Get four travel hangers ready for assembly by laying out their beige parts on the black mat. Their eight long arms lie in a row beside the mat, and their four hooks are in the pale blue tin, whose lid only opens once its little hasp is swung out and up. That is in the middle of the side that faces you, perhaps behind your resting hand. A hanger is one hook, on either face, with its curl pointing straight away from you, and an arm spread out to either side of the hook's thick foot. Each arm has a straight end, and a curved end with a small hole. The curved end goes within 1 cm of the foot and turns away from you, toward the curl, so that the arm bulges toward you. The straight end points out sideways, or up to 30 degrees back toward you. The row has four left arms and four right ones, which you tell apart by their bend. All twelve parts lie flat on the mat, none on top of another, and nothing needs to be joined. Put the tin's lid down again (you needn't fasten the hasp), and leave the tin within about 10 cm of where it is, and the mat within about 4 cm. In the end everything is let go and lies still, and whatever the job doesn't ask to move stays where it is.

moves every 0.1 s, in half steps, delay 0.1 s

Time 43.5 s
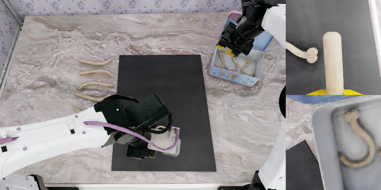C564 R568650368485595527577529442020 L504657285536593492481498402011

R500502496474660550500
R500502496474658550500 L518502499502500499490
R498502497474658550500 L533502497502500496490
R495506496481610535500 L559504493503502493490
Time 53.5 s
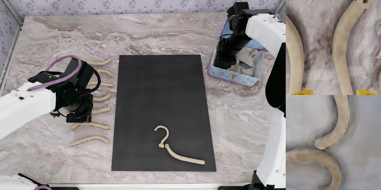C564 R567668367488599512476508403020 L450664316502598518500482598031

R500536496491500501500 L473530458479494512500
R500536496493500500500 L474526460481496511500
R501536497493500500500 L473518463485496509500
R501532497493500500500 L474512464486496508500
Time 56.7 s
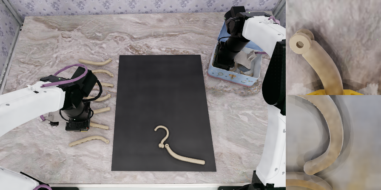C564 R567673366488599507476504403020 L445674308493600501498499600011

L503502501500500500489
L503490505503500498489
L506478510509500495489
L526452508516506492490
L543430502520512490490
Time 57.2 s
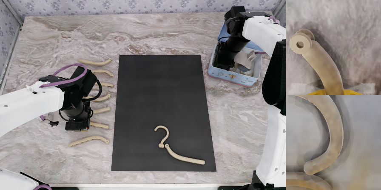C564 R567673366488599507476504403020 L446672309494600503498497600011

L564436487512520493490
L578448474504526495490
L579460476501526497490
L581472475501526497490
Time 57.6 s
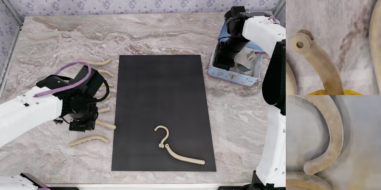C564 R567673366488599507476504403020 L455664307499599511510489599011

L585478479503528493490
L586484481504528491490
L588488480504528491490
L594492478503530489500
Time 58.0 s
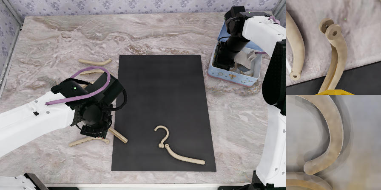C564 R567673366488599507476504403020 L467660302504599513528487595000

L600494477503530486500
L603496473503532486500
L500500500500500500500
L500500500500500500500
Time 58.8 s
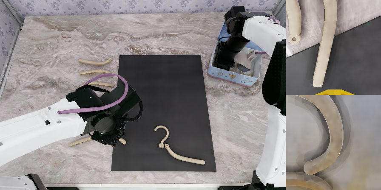C564 R567673366488599507476504403020 L475660298506599513539485591000

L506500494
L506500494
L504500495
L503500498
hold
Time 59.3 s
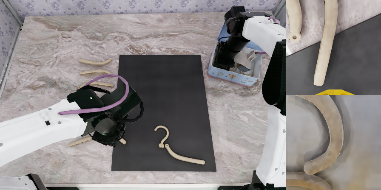C564 R567673366488599507476504403020 L476660297506599513540485591000

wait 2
L494504506502498503514
L487506513502498508508
L472514526508494516518
L460520538510492524511
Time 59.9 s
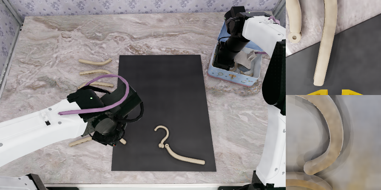C564 R567673366488599507476504403020 L475660298506599514540485591012

L457522537509492527508
L456528536505492527510
L462528530504494526510
L467526527502496522505
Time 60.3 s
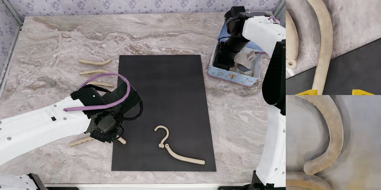C564 R567673366488599507476504403020 L471662301496598518538485591027

L472524524502498520500
L476520522501498518500
L481516519501500513500
L483518515499500514500
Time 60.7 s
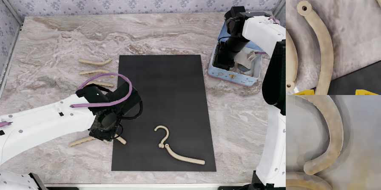C564 R567673366488599507476504403020 L468665303489598518537487592030

L485520514498500513500
L486524511497500514500
L487520510497500511500
L488514512499500510500
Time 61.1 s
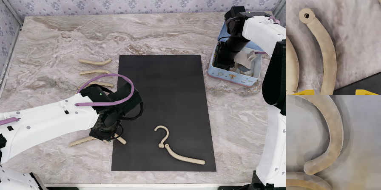C564 R567673366488599507476504403020 L467667303485597517537490592030

L491510512500500507500
L491508512500500507500
L491508512500500507500
L491510512500500507500
L493506511
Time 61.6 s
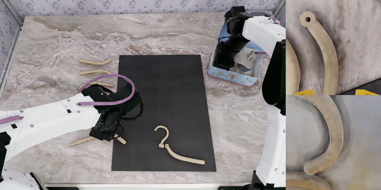C564 R567673366488599507476504403020 L465669303482597516537492593030

L499500510
L502496508
L502498503
hold
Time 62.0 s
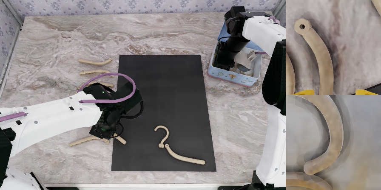C564 R567673366488599507476504403020 L465668305482597517538491592030

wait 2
L497514495494500506492
L492528491491500508492
L491530489490500511495
L491524489491500508500
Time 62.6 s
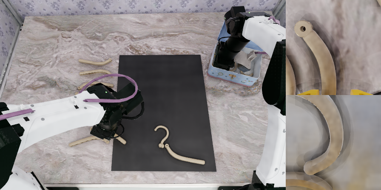C564 R567673366488599507476504403020 L465671304479597514538495592023

L493518492494500506500
L493516492494500506500
L493516492494500506500
L493516492494500506500
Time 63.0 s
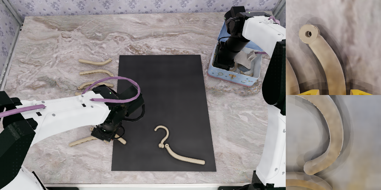C564 R567673366488599507476504403020 L464674303475596511538500592022

L495510491495500503478
L495504491497500502478
L497500490497500499489
L498498492499500498489
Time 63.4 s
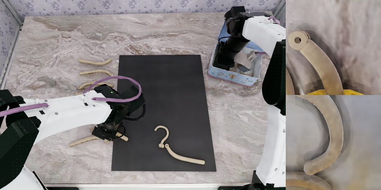C564 R567673366488599507476504403020 L464674304474596511538499592012

L501484495503500493489
L503470498507500489490
L512436504515500479490
L522406510525500468490
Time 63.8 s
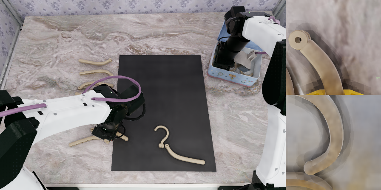C564 R567673366488599507476504403020 L464673304476596513538497592012

L538394493522508470490
L549398473514514477490
L562428451504522484490
L572450441500526484490
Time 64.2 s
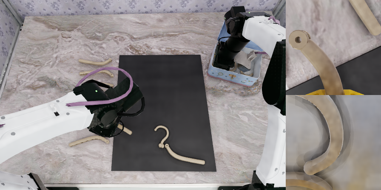C564 R567673366488599507476504403020 L470659305490596525542481589012

L556468445498520485490
L560482445498520473490
L570488446498522462490
L562490456499518463490
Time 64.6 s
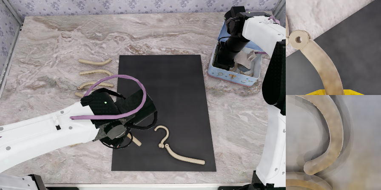C564 R567673366488599507476504403020 L479656298497597526553480582012

L573498454498520457490
L586504453497524453490
L577500458499522456490
L588496456496524451490
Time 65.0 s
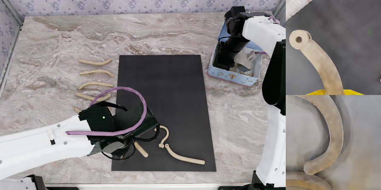C564 R567673366488599507476504403020 L486659290512597523559475577012

L595492457496524446490
L584490461497522453490
L576486464497520455490
L570480472497516460490
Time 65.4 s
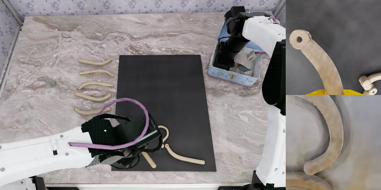C564 R567673366488599507476504403020 L493661286525595520561469573012

L557478478514556473490
L545476482532594488490
L536478486547626500490
L531478486555642506490
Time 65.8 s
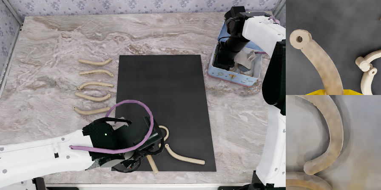C564 R567673366488599507476504403020 L497661284533593518576463553012

L529478487559650509490
L528478488562654510490
L528478488563656511490
L528478488564658510490
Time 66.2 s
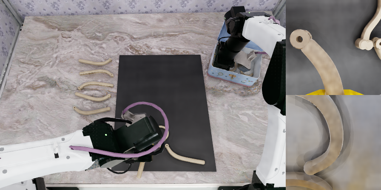C564 R567673366488599507476504403020 L497661285533593517594469484012

L529478490564658510490
L529478490564658510490
L525494487544618506490
L522506487524576502490
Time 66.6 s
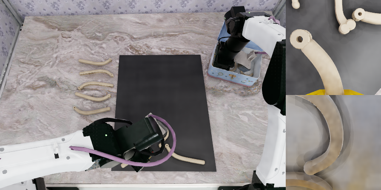C564 R567673366488599507476504403020 L497661285533593516559493420012

L521514488509542499490
L521514488502524496490
L520516486499514494490
L521510488498510492490
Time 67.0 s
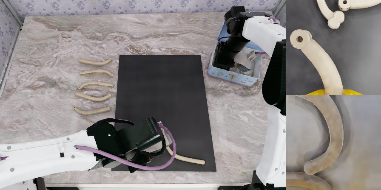C564 R567673366488599507476504403020 L497663285530594515540502409012

L521514488496508493490
L520516486496506493490
L521516488496506493490
L521514488495504491490
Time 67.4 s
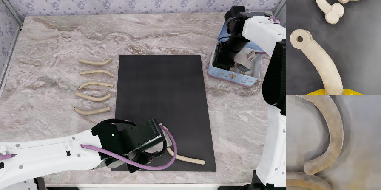C564 R567673366488599507476504403020 L496666285527595514539502408012

L523508488497504490490
L523502488497504488490
L526498489499504487490
L526496489498504485490
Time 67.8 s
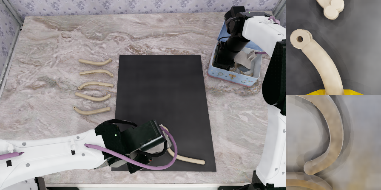C564 R567673366488599507476504403020 L495668284525596513539502408012

L526496489498504485490
L524496490499504487490
L523496491497504488490
L517496494498502489490
L512496497498502492490
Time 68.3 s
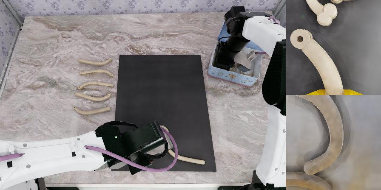C564 R567673366488599507476504403020 L497668284528595513537502407012

L508496498
L503496498
L502496499
hold
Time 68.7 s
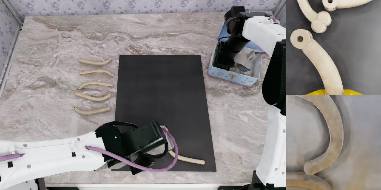C564 R567673366488599507476504403020 L499668283531594512537500407012

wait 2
L496510500499500505490
L492522498498500508490
L491528496497500511490
L488534496496500512490
L488532496496500512490
L489528497497500511490
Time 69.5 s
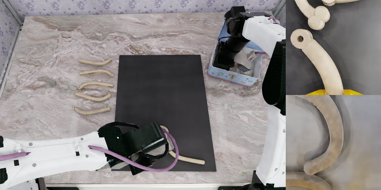C564 R567673366488599507476504403020 L498670283528595511537500407012

R499500498500500500480 L495514499499500505521
R499500498500500500480 L498500501501500502521
R501486502504500500493 L502484503502500496517
R502472503507500500494 L507472503504500491500
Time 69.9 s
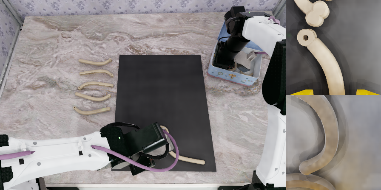C564 R567673366487599507476504403007 L498671283527596510537500407031

R505432501518500499494 L507444515507496484500
R507392500528500500494 L505420527510492478500
R509364495535500500494 L487430545508484486500
R510340494539498500494 L470450558502478496500
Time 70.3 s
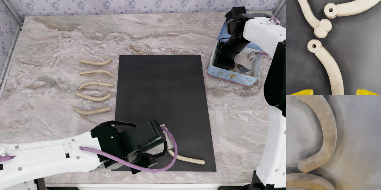C564 R567670365487599511476508403007 L500662285537592515539500408031

R513332494539498500494 L455472565498474508500
R513368494531498500494 L465480547498480508500
R495394480522494498494 L464482549498478508500
R478410464514488496494 L456488559497472511500
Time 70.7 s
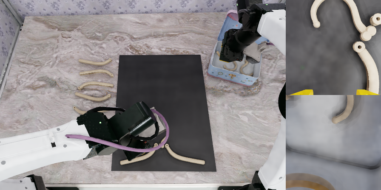C564 R567654366487596525476521405007 L495660293534592519548500412031

R468412459514486496494 L451488567497468511500
R446416453510480494494 L450492568496466512500
R432430441504476491494 L451500562495468515500
R423448434498474489494 L448506564493464516500
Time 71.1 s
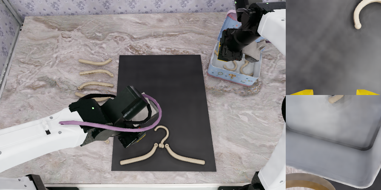C564 R560649362485595526484524404007 L489658304530593522561500421031

R451458441497482488494 L456508547495472515500
R458460441497484488494 L454508548495470515500
R458458441498484485494 L452508552493468516500
R447460436497482483494 L449506566493464516500
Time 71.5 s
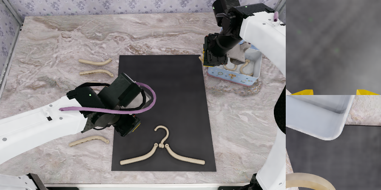C564 R549650357485597521494520402007 L484658310525594524569500428031

R458460441501484486494 L455506553495470515500
R459466443499484487494 L452506548495470515500
R464474444498486485494 L448508550493468516500
R456478442499484482494 L442508563491462517500
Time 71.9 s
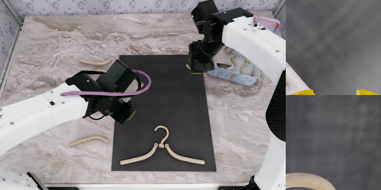C564 R538652350488598515507516402007 L479658319518595525579501439031

R465478449500488484494 L451508550493468516500
R464488447498488485494 L451508546493468516500
R469500449494488483494 L449508547490468515500
R462510444493486481494 L442508558489464516500
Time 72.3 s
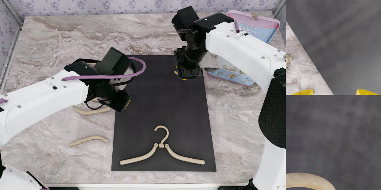C564 R528652345489598514517516403007 L475659327513596526586502449031

R473510451493490481494 L446508546490468515500
R468510451494488483494 L444510543490468515500
R468506454496488481494 L442512544487466517500
R459508452497486479494 L436512557487462517500
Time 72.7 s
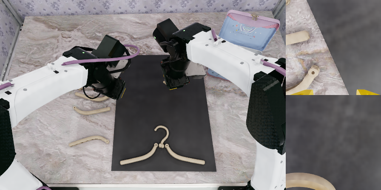C564 R519658339494599509527511404007 L470659336508596525592503461031

R463502457498486480494 L428512567485456518500
R471490468500490484494 L425512561484456516500
R490478483503496486494 L430514551484460516500
R507468491503462486494 L428516548481458516500
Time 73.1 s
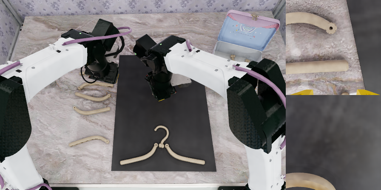C564 R509664332499600505537505407007 L462659350501597523598504480031

R516466495503426486494 L428516548480458517500
R517464494503416486494 L435516539480462517500
R516464495502390485494 L431518537480462517500
R516464495502378485494 L433518529477464516500
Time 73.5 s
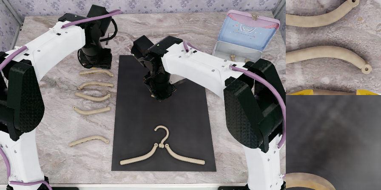C564 R510664332500600505561504421007 L456659360496598520600505495031

R516464495503396486494 L443518518479470515500
R514464496502384485494 L446518504480474514500
R514464496502368485494 L451520492479478515500
R514464496501348483494 L461518489487438506500
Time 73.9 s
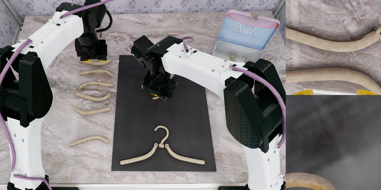C564 R510664332501600504593501462007 L451659366493598516600506507031

R512464497501338483494 L464518487496396500500
R512464497500332484494 L467518480500362496500
R511466498500330484494 L472518480502344492500
R510466497500330484494 L473518482504336491500
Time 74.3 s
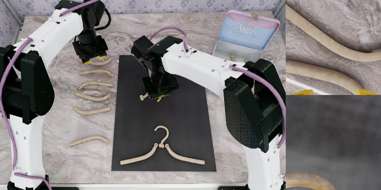C564 R511664332502600504590497544007 L451659366492599514583499555031

R510464497501330486494 L472518484507330491500
R508464498501330486494 L472518484507328491500
R508464498501328486494 L472518484505328490500
R510476497499374487494 L473530482499374498500
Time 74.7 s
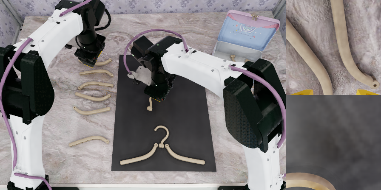C564 R511665332503600504541496591007 L451659366492599515530489595031

R510484494497420488494 L472540480490418503500
R511490491498458489494 L470548478485454509500
R509486492499476491494 L470546478483474510500
R508480493500486493494 L470542478483482510500
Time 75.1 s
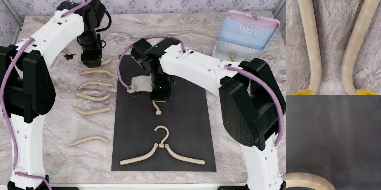C564 R511667332505600502502498600007 L452662366491599513491487599031

R508480493500490493494 L470538478484488512500
R509482492500494493494 L470540478482490513500
R509482495500494493494 L469546476479492512500
R509482495500494496494 L469548476479492512500
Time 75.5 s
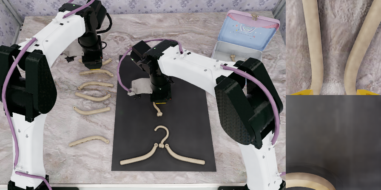C564 R512669332507600501499499600007 L451664366490599511488488599031

R509480495501496495494 L470540478482492513500
R507474496502496496494 L472528480484492512500
R507470496 L472522480486492511500
R507470496 L473522482486494511500
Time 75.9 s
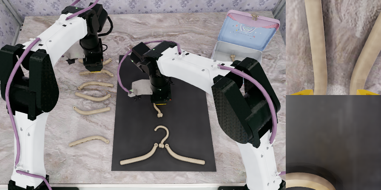C564 R512671331508600499498501600007 L451667365490599508488490599031

R505470497 L473522482486494511500
R505470497 L473522482486494511500
R505470497 L474518480487494510500
R505470497 L480508482489496509500
R502472499 L488500488494498506500
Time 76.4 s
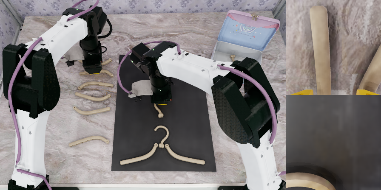C564 R513671331510599499497501600007 L448670364486599503485495599031

R499472503 L493498492
R496476505 L498500497
R496482505
R497492502
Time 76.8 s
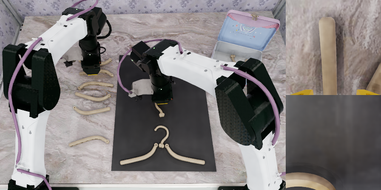C564 R513668331510600501497500600007 L448669363485599502485496599031

hold
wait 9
R502516496496500498494 L501514497498500501500
R504530495492500495494 L499526494494500501500
R506536494491500493494 L499532494492500502500
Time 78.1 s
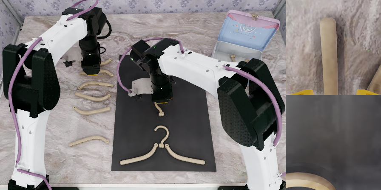C564 R513667331509600501496499600007 L447670363485599501485496599031

R507542491490500492494 L499534491492500502500
R508546490488500491494 L499524494
R510548489488500491494 L501514497498500501500
R505528492492500495514 L500514496497500502500
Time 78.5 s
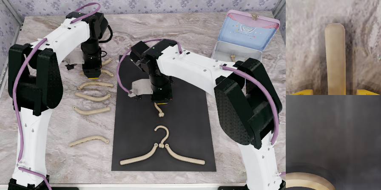C564 R513669331511599500496501600007 L447674362484599497485500599031

R504510495496500498514 L500520496
R501496497500500500512 L499524494494500501500
R500486500502500503500 L500528493494500501500
R505456504506504506500 L500520496496500500469
